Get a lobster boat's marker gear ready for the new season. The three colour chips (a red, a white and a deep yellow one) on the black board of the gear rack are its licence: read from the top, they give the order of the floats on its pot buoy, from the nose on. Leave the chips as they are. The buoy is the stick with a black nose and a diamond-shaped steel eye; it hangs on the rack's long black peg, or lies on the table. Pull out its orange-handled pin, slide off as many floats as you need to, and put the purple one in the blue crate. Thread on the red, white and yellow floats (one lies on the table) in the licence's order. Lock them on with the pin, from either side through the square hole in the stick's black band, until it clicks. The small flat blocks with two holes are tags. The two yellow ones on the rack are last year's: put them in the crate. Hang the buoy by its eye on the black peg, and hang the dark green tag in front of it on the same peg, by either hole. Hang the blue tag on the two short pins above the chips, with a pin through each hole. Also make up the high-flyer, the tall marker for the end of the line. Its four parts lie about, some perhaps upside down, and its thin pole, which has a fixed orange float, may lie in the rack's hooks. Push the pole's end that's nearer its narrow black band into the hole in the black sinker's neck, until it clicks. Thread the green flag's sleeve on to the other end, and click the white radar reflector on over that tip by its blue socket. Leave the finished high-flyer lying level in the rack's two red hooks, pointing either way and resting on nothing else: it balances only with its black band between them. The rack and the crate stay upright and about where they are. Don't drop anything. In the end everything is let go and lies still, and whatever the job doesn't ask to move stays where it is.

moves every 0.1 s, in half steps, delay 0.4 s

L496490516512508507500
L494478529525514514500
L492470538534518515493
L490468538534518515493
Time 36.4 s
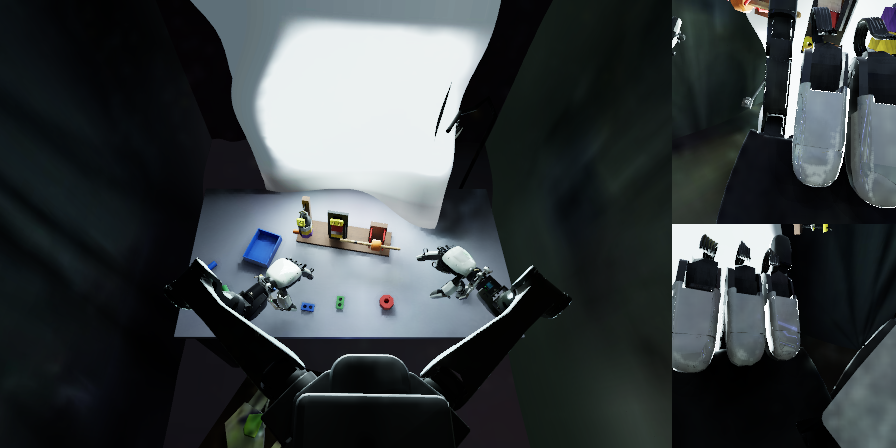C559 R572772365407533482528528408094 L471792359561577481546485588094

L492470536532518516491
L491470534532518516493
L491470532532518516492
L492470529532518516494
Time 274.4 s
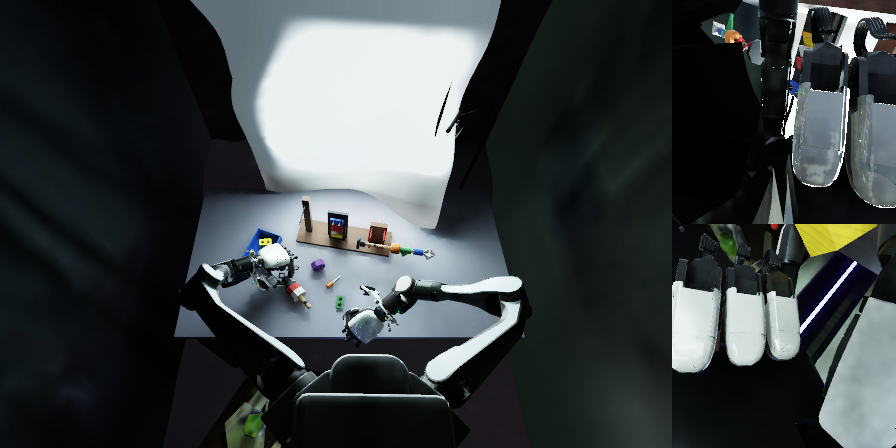C559 R516803337501600498572501570057 L456805374547577457571496571024

R498500501500500500487
R498500501500500500487
R498500501500500500487
hold
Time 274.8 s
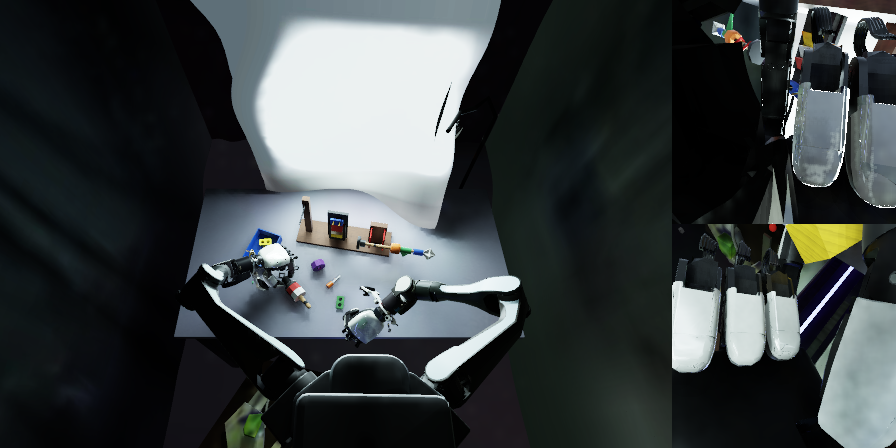C559 R516804337501600498572501570045 L456805374547577457571496571024

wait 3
R498480501
R498458501
R489456505503500503490
R483466507504502505490
R462476513502504508490
R441478519500504508490
R451486512500502506490
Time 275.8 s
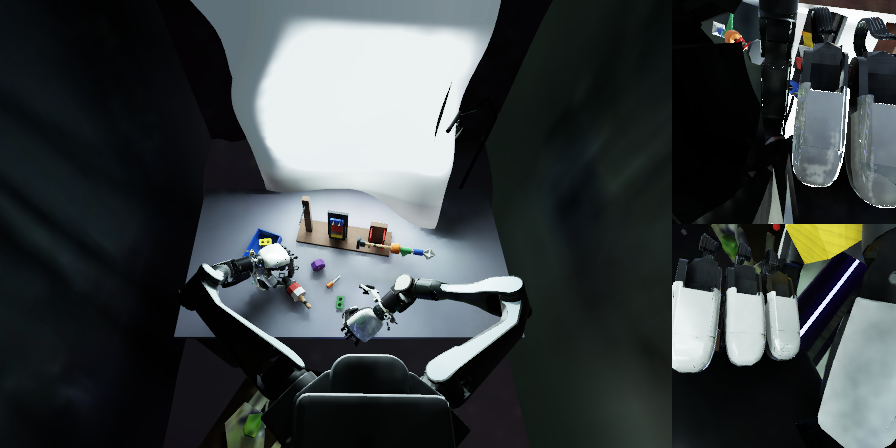C559 R516801338501600498573500569044 L456805374547577457571496571024

R447500511502500501490
R439512513503500495490
R442510515
R438510510504498499490
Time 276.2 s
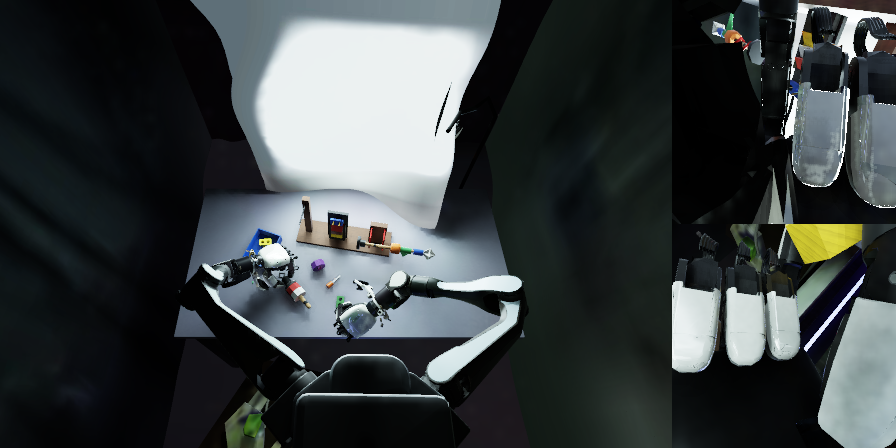C559 R508796340497600498574503567044 L456805374547577457571496571024

R441514505
R444512508
R459506503502500501490
R469508501
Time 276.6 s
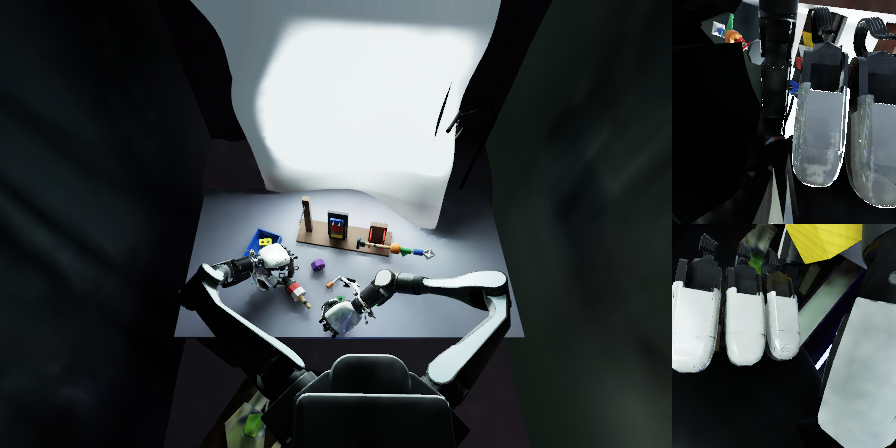C559 R499798342500600499575501566044 L456805374547577457571496571024

R473508500
R475510501
R481508499
R484506501
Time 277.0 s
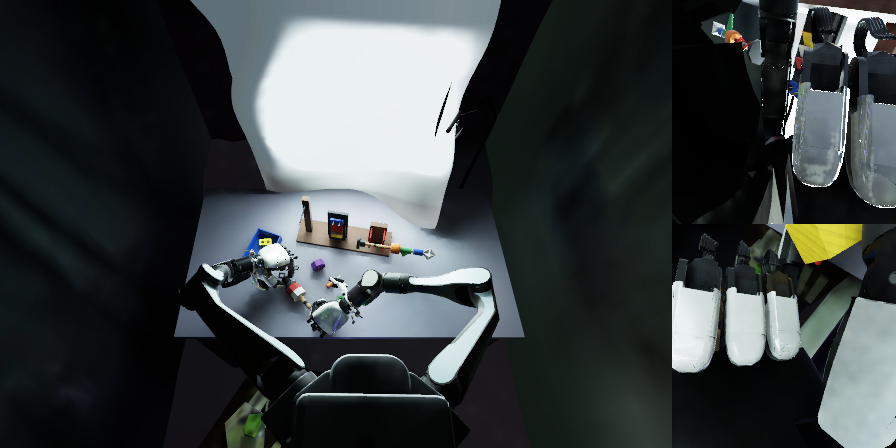C559 R490800343501600499575500566044 L456805374547577457571496571024

R485506500
R485506500
R485506500
R490506501
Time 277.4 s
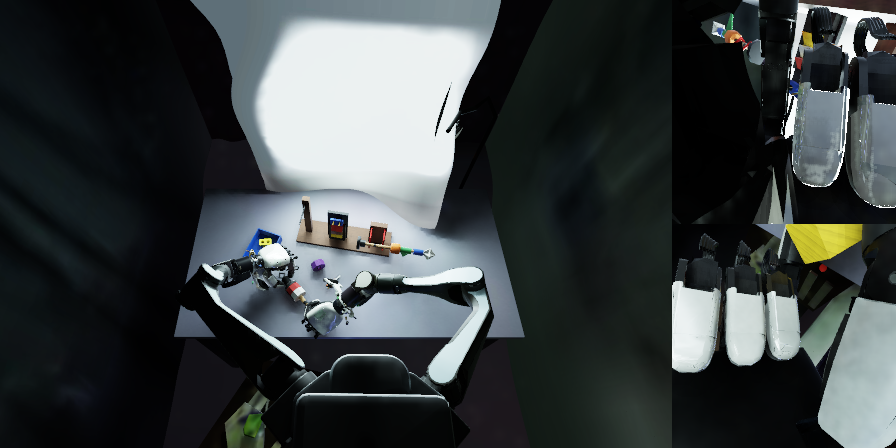C559 R486802343500600500575500566044 L456805374547577457571496571024

R494504502
hold
hold
hold
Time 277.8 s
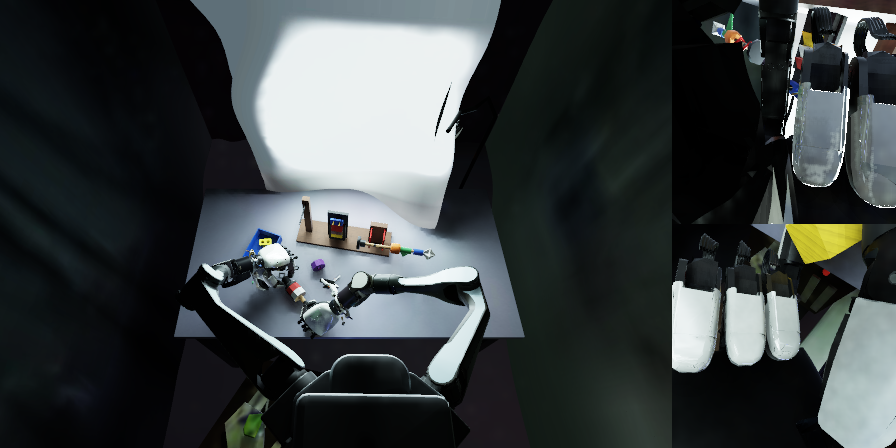C559 R483803343500600500575500566044 L456805374547577457571496571024

hold
R501502510496498495490
R501506516491498492490
R497504518495498497490
R491500513
R490500509
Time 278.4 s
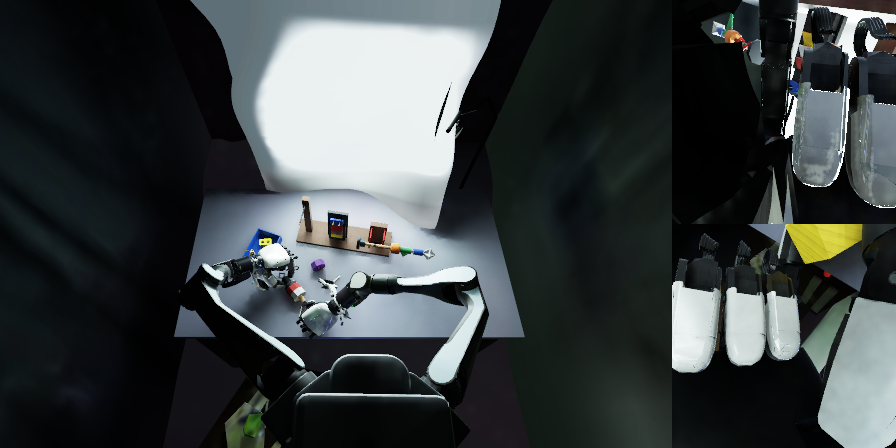C559 R483803344501600499575500566044 L456805374547577457571496571024

R490500509
R488500510
R489500512
R491500511
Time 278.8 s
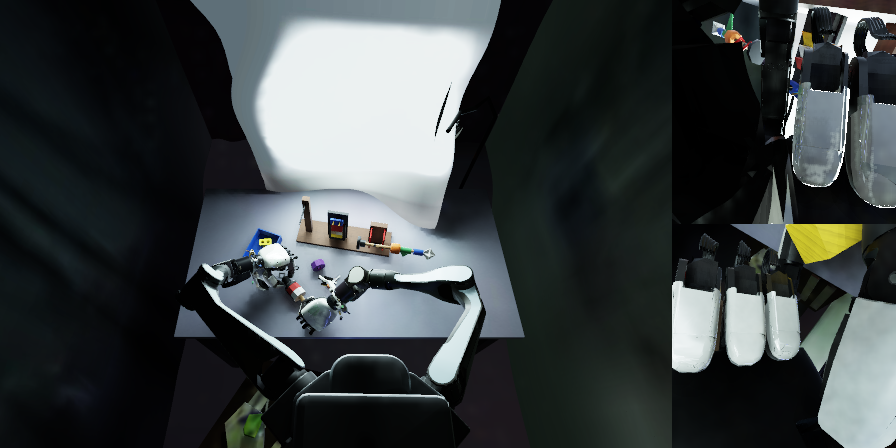C559 R482804346503600496575500567044 L456805374547577457571496571024

R494500508
R497500505
hold
hold
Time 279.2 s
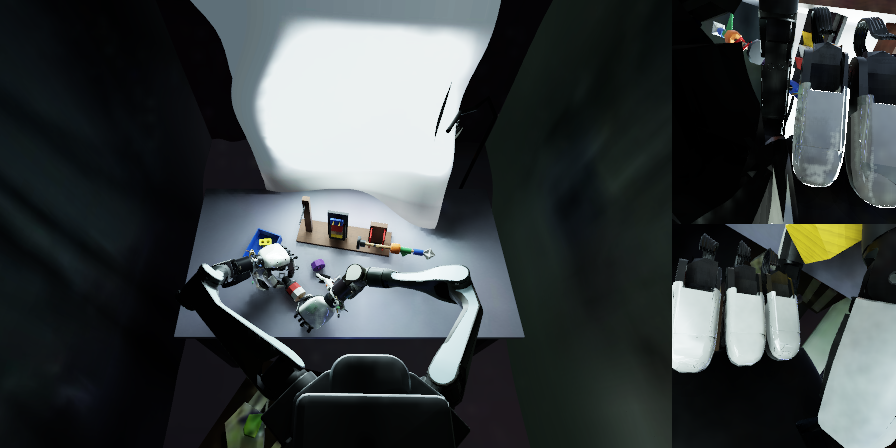C559 R480804348503600496574501567044 L456805374547577457571496571024

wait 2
R495500510
R488498516
R480498525
R478498525
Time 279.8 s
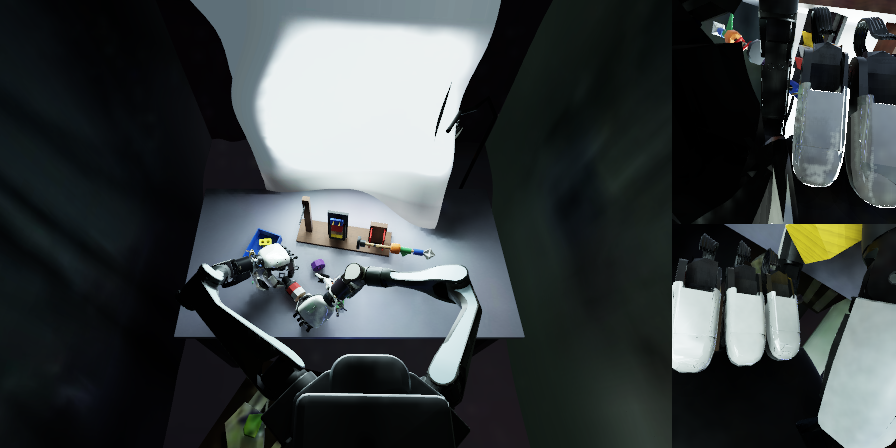C559 R480804348503600495574501567044 L456805374547577457571496571024

R479498521
R482498516
R484498511
R486498510
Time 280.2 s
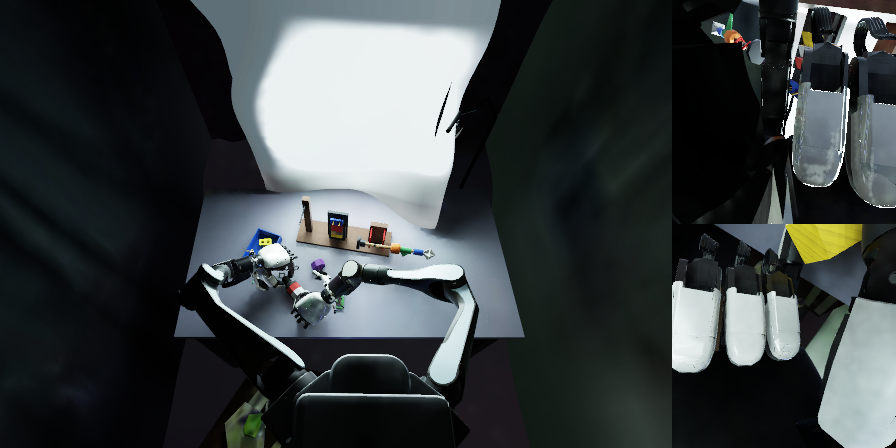C559 R477804351503600496574500567044 L456805374547577457570496571024

R488498510
R492498507
R492498507
R490498507
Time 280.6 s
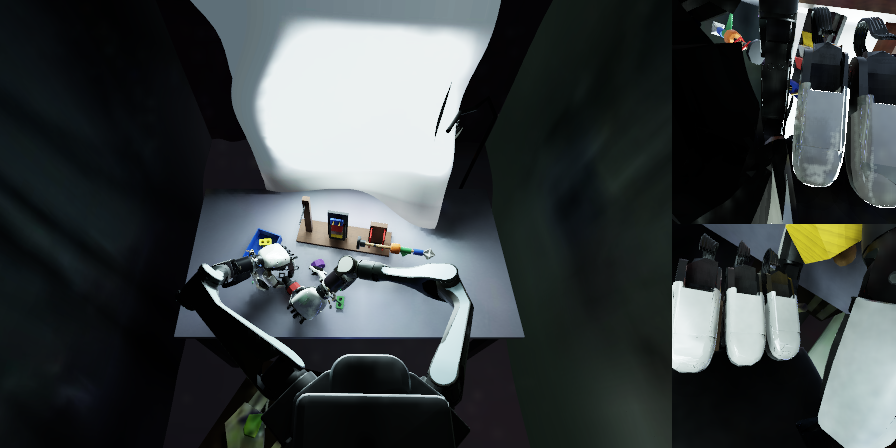C559 R474804355503600496574500567044 L456805374547577457570496571024

R493498506
R496498501
hold
R498498501500500500520
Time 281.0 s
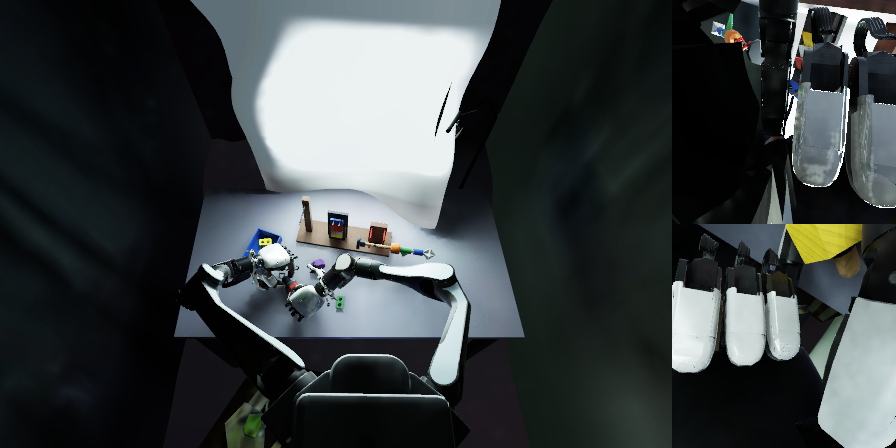C559 R473804356503600496574500567044 L456805374547577457571496571024

R498498501501500502520
R498498501501500502511
R499498498498500501508
R501500496500500500506
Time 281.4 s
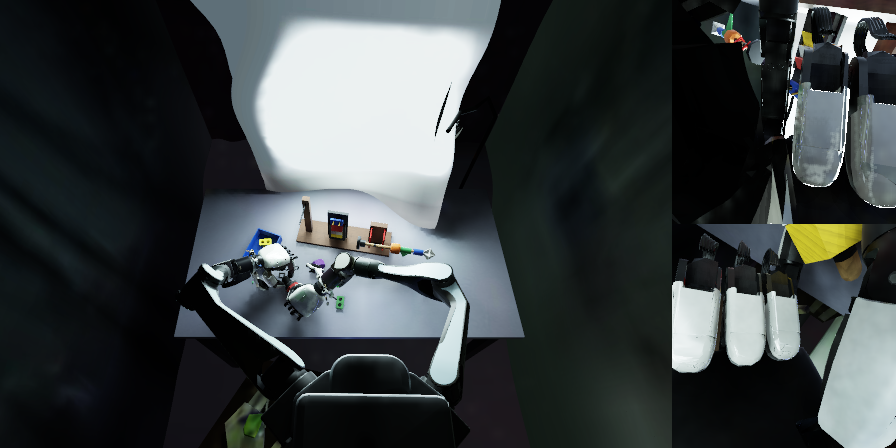C559 R472804357504600495574500567044 L456805374547577457571496571024

R499500498500500500505
R499500498500500500505
R499500498500498500505
R501500498500498500505
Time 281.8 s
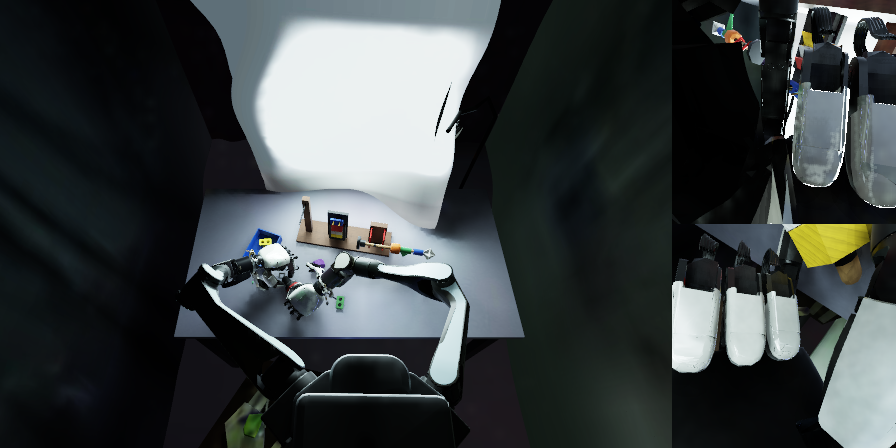C559 R472804358503600497575500567052 L456805374547577457571496571024

R500500500500500500505
R500500500500500500505
R500500500500500500505
R500474500
R499448502498502501500
R503444503494510500500
R511458503491520496500
R520472498486528496500
R526476495482532497500
